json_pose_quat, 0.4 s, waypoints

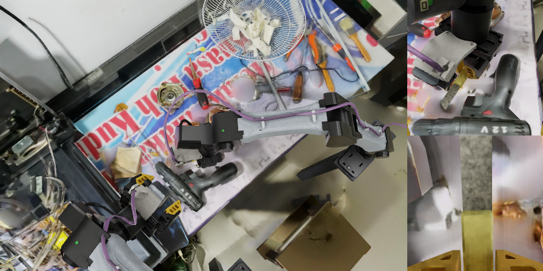R 331 92 51, 10 22 -97, 90 -44 0, 16. L 302 237 224, 6 -85 -53, -100 -8 2, 74. Camera 198 212 958, 18 -18 -97, -68 -73 1
{"right": {"position": [0.331, 0.092, 0.051], "rotation": [0.067, -0.841, -0.527, -0.103], "gripper": 0.016}, "left": {"position": [0.302, 0.237, 0.224], "rotation": [0.333, 0.647, -0.589, 0.352], "gripper": 0.074}}

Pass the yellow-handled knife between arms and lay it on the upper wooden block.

{"right": {"position": [0.322, 0.070, 0.138], "rotation": [0.070, -0.792, -0.596, -0.107], "gripper": 0.000}, "left": {"position": [0.307, 0.207, 0.214], "rotation": [0.379, 0.608, -0.579, 0.389], "gripper": 0.045}}
